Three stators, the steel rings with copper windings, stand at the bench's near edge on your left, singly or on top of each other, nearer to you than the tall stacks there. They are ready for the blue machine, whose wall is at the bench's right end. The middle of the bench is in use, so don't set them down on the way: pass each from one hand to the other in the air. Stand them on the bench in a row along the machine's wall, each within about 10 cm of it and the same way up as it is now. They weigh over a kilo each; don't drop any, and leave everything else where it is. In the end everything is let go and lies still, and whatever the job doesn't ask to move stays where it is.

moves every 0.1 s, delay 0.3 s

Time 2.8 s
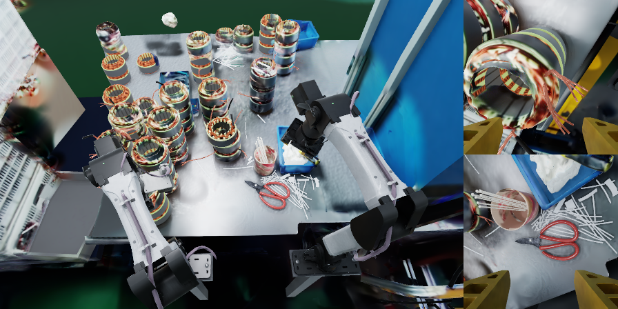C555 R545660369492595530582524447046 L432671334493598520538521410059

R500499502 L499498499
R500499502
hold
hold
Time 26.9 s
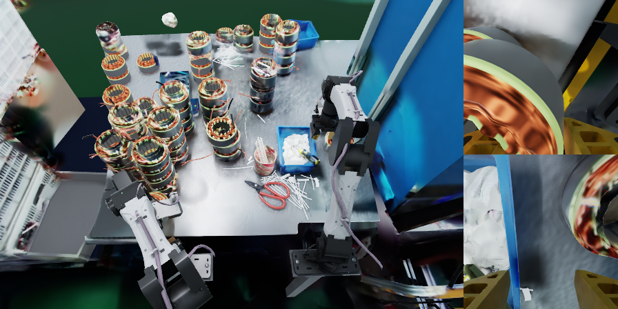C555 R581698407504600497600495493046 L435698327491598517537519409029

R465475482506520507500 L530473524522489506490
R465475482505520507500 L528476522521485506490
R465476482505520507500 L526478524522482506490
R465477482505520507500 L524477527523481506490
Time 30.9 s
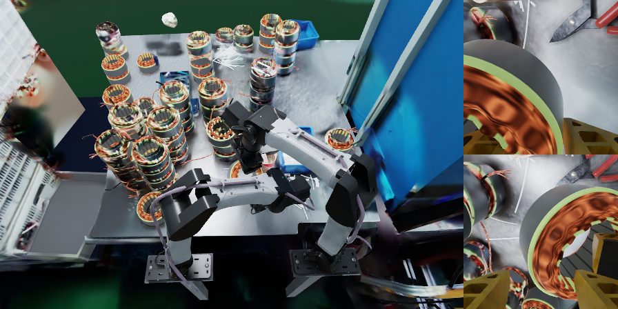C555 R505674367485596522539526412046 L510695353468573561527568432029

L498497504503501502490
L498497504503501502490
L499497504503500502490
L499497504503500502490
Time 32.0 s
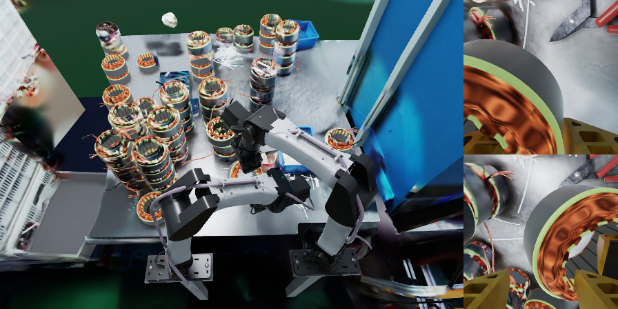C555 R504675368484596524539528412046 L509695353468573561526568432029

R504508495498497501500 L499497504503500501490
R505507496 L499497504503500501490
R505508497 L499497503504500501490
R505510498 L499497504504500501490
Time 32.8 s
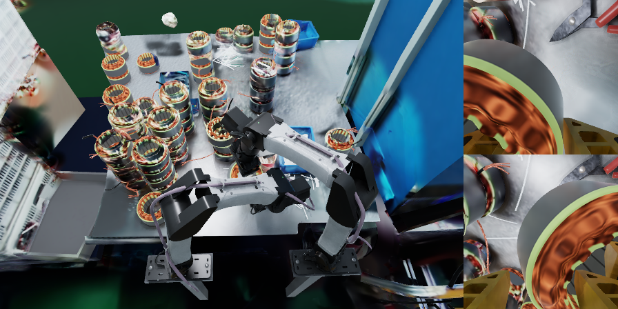C555 R503679368482595523540529413046 L509695353468573561527568432029

R506512498497499499500 L499497504503501502490
R507512497496499498500 L498496503503501502490
R507511497496499498500 L498497503503501502490
R507510497496499499500 L499497503503500502490
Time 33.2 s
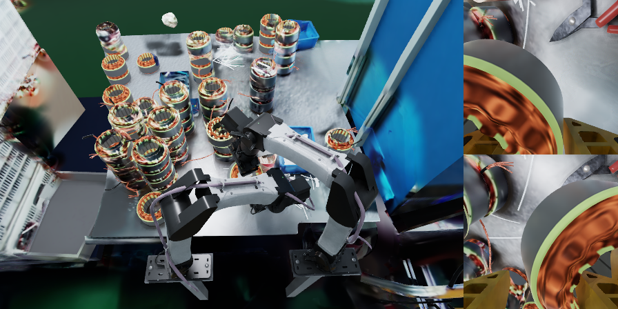C555 R502680368481595524540530414046 L509695353468573561527568432029

R507509497496499499500 L498496503503500502490
R507509496497499499500 L499497504503500501490
R505507496497499499500 L499497504503500501490
R502504497 L499497504503500502490
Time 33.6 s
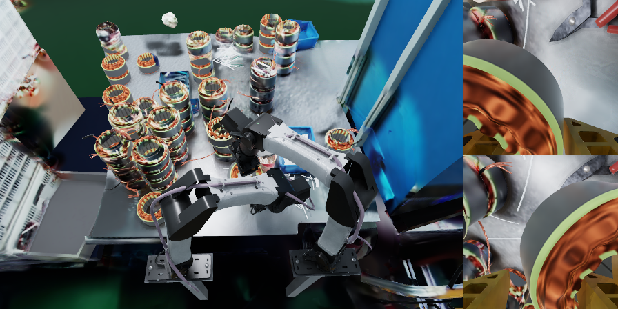C555 R503681369481595523540529413046 L509695353468573561527568432029

R501500499500500500460 L499496503503501502490
R501500499500500500460 L499496504503501501490
R502500498500499499467 L498497504503500502490
R502500498500500499467 L498496504503500502490
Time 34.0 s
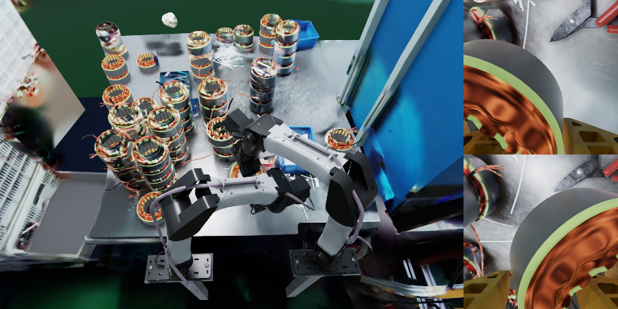C555 R504682368481596521541527413034 L510695353468573561527568432028

R502500498500500499467 L498496504504501502490
L498496504504501502490
L498496504504500502490
L497496504504500502490
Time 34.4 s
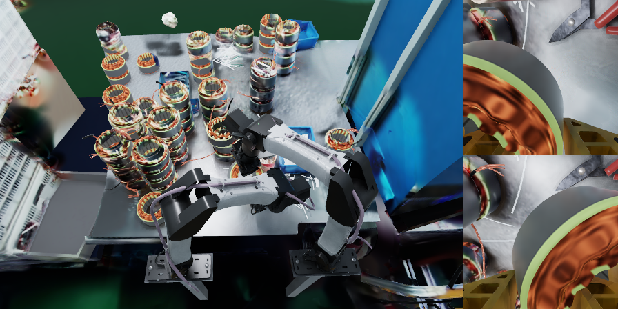C555 R504683368481596521541527413034 L510695353468573560527568432028

L498496504504500502490
L498496504504500502490
L498496504504500502490
L498496505504500502490
L497496505504500502490
L498496505504500502490
L498496505504500502490
R499491502502500502490 L498502501501500502517
R497483503504500504490 L497508497497500502517
R495475504506500507490 L497515493494500502514
R490465504507499510471 L495526486487498501500
R490466503506499510471 L498519481487498501500
R491466503506499510471 L501513475487498501500
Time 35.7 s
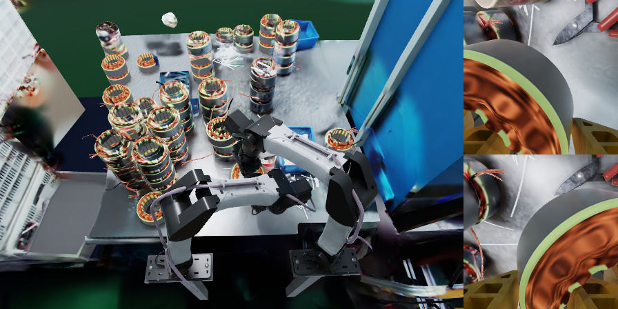C555 R505683368483596522541527413029 L510694353469571563525570433043

R498467504506498509490 L502504467487498500515
R506468503506497508473 L502500462488497499515
R518469503506494507473 L490503462488496497508
R527469503506491506473 L478507463488495495500
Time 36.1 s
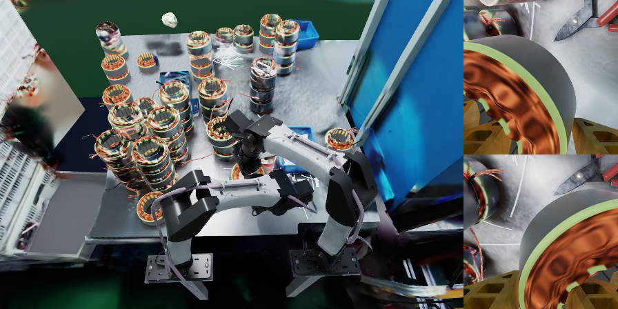C555 R505683368483596521542526413028 L510690351467570564522571434050

R530466503507487506490 L464516468485495496500
R532468501507483504490 L452524473483494498500
R531472498506480502490 L449533476480495499500
R529472500507478502490 L451542475476496500500
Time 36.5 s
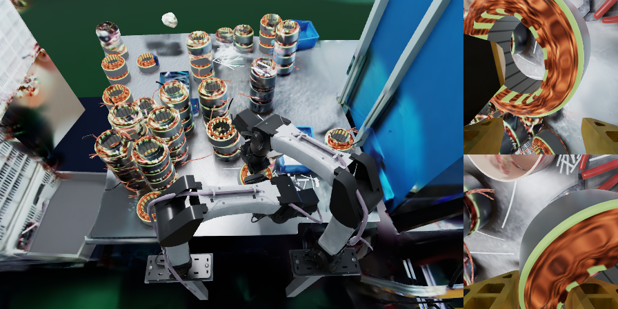C555 R515684369485597519547524415028 L508682345472568567524573436058

R527470503509478503490 L453546474473498501500
R528470503509478503490 L455547473471500500500
R530475503508478501490 L457548471470501499500
R530480502508479500490 L460548470469503499500
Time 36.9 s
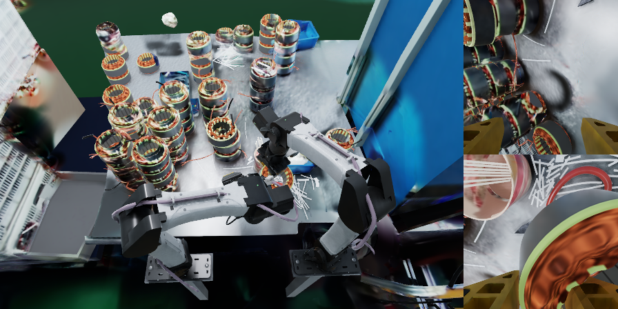C555 R529686366490599512563516424028 L492680345472568567530573439058

R530484503508479499490 L463549469468504498500
R530485503508479499490 L466550469468505497500
R532486504508480498490 L468550468468506496500
R533487504508480497490 L472550469468508495500
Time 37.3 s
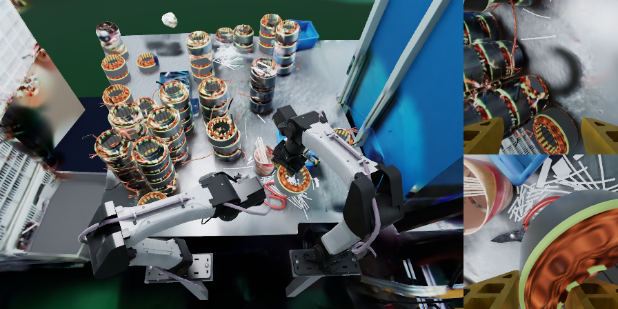C555 R541687365493599507577511437028 L476681345471572563534569436058

R535487505508480496490 L475549470468509493500
R536488505508480495490 L479549471468511491500
R538488506509481494490 L484549473468514489500
R540488507509481492490 L489549475469517487500
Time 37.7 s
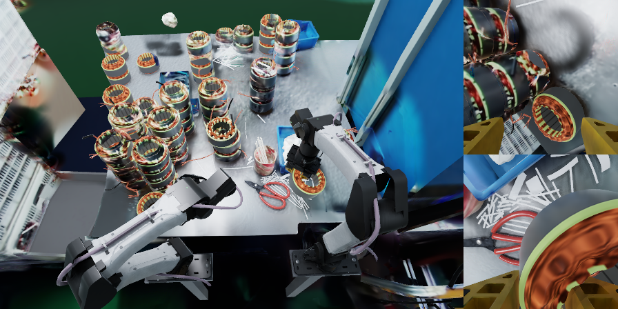C555 R553691363495600503587506451028 L458683343468576556538565434058

R542488511509481491490 L494548478470519484500
R543488515509481490490 L499547482473521481500
R545488520509480489490 L502545488476522477500
R545490523508480488490 L505544492480523475500
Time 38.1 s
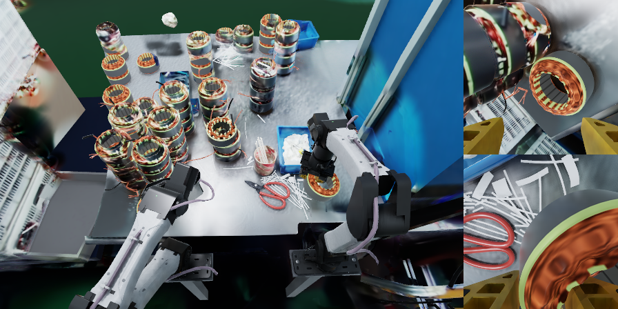C555 R565694360498600499594501467028 L440685339461581544542558430058

R545492528506480488490 L510542498484524473500
R545495532504480487490 L515539504488524472500
R545493537504481487490 L522534509493522472500
R545487544507481486490 L525529514498519473500
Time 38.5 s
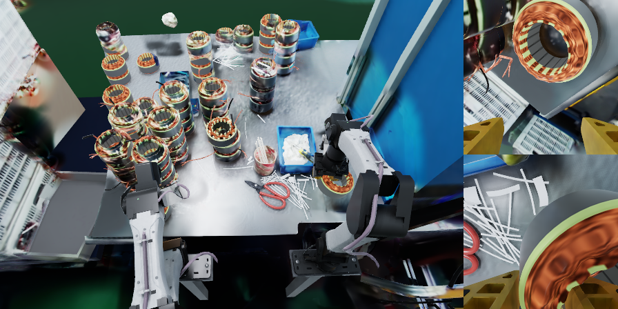C555 R576696362503600501599497485028 L426689333461588527544544422058

R546481551510484486490 L530523517503516474500
R548477556512487486490 L533519518505514476500
R548477557512493487490 L534517519507512476500
R547479556511496489490 L534517519507510476500
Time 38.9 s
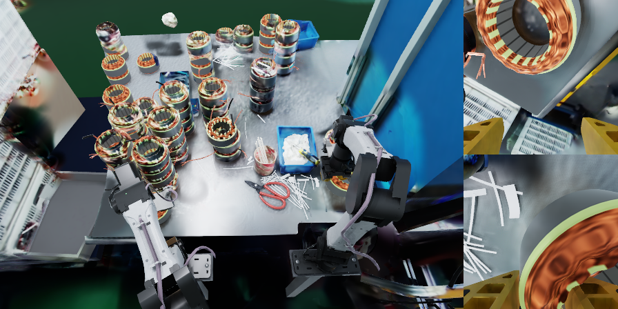C555 R585703366507600495600494504027 L422693330467593518540531414058

R541486549511499489490 L533517518507509476500
R535492543512500490490 L533517518507509477500
R527492534511501490490 L532515517508508478500
R522492529511502491490 L531513515508507480500
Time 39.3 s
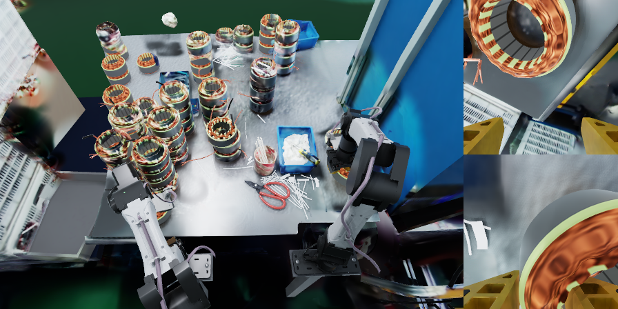C555 R594707376509600496599492511027 L423694331469593518537530412058

R520492525510502491490 L530511513507506481500
R519495521509502491490 L527509511507505483500
R513498512505502495490 L524507510506505485500
R508499508502502497490 L521505509506504488500
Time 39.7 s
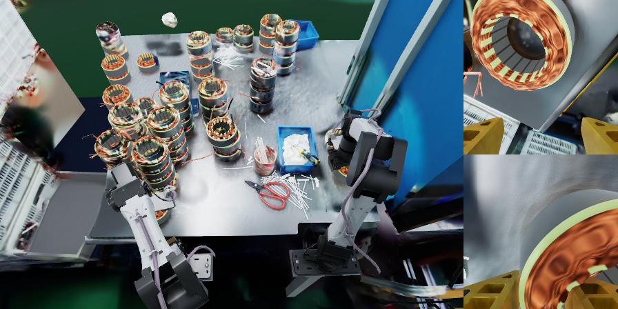C555 R597712381510599500599490512027 L425696332476595519537527411058

R504500506501503500490 L517502509505503490500
R500506503499502502490 L513501508505503492500
R501505504499502502528 L510500507504502494500
R501504505500503501528 L508499505503502495500
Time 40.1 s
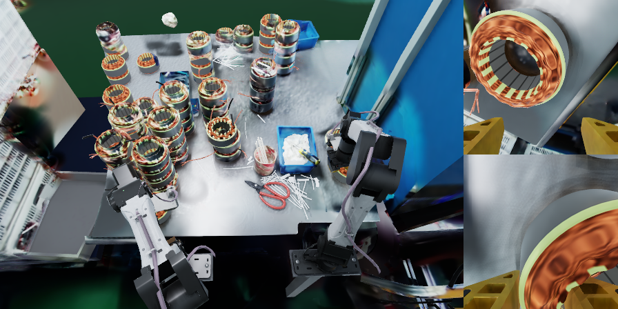C555 R597715381510599501599490513027 L428698333484596522537526411058

R502504505500503501522 L505499503502501497500
R501504506500502502500 L502499502
R500495506501502502500
R500488506501502502500
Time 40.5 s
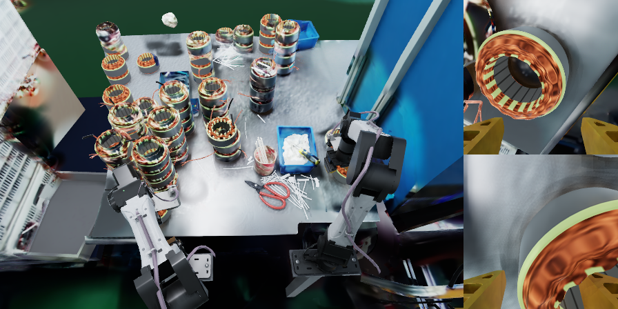C555 R597715381511599500599489513053 L430698335490596525537527411058

R501482509502502502500
R502479514504502501500
R503479514506502501500
R502481513506502500500
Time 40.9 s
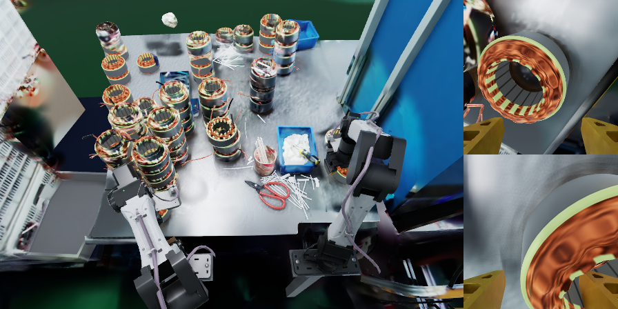C555 R597713379510599496599491513053 L431698335490596526537527411058

R502481512506503500500
R502479513506503500500
R502477514507502500500
R502477514507502500500
